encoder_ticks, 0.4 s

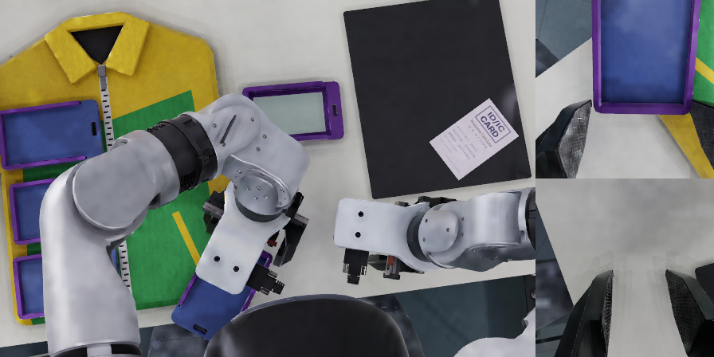R joints -76 -70 115 -33 63 24 -9, 156 -108 26, 11 37 -92, 96 -28 0, 36. L joints -90 18 -103 25 9 -61 -64, 167 33 53, -30 19 -93, 56 83 -1, 66. Camera 93 17 987, 15 -2 -99, -14 -99 0
1181,1248,3360,1672,2765,2324,1942,36,1026,2251,880,2332,2153,1359,1314,66

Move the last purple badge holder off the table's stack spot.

1104,1308,3326,1734,2813,2376,2015,52,1041,2161,968,2275,2445,1069,1356,52
